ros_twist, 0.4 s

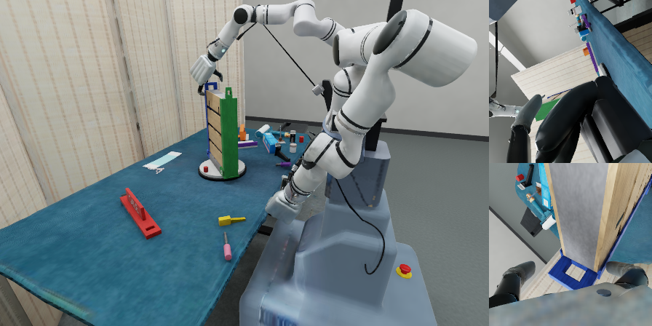R 551 -91 355, 0 -73 -68, 66 51 -55, 86, tips -5 74 142, -12 148 152, -15 87 76, -34 79 72, -51 80 66. L 155 241 104, 42 -91 5, 36 11 -93, 74, tips 5 77 139, 18 142 151, 21 87 84, 37 78 73, 54 80 67. Camera 1 906 486, 34 -85 -40, -93 -37 -1

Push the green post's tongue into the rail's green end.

right_twist: {linear: {x: -0.090, y: -0.071, z: 0.000}, angular: {x: 0.00, y: -0.01, z: -0.49}}
right_gripper: {position: 0.092}
right_thumb: {thumb_x: 0.000, thumb_y: 0.000, thumb_z: 0.000}
right_index: {index_x: 0.000, index_y: 0.000, index_z: 0.000}
right_middle: {middle_x: 0.000, middle_y: 0.000, middle_z: 0.000}
right_ring: {ring_x: 0.000, ring_y: 0.000, ring_z: 0.000}
right_little: {little_x: 0.000, little_y: 0.000, little_z: 0.000}
left_twist: {linear: {x: 0.000, y: 0.000, z: 0.000}, angular: {x: 0.00, y: 0.00, z: 0.00}}
left_gripper: {position: 0.078}
left_thumb: {thumb_x: 0.000, thumb_y: 0.000, thumb_z: 0.000}
left_index: {index_x: 0.000, index_y: 0.000, index_z: 0.000}
left_middle: {middle_x: 0.000, middle_y: 0.000, middle_z: 0.000}
left_ring: {ring_x: 0.000, ring_y: 0.000, ring_z: 0.000}
left_little: {little_x: 0.000, little_y: 0.000, little_z: 0.000}
